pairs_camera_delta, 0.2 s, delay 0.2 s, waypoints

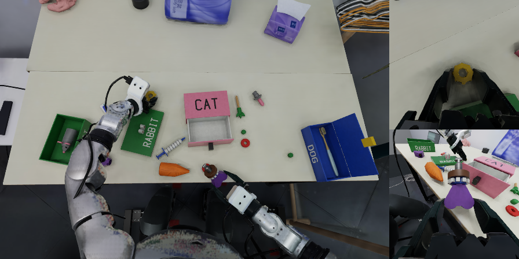R 78 152 634, -66 -52 55, 66 -74 10, 51. L -154 -117 735, 36 -45 82, 86 49 -12, 40. Camera 691, 3 -27 -96

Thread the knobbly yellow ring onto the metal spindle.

R: position x=-27 y=-54 z=-15 rotation rx=+2.3 ry=-7.1 rz=+3.6 grip=-41 | L: position x=-3 y=-4 z=-30 rotation rx=-0.6 ry=-0.6 rz=+0.4 grip=-40
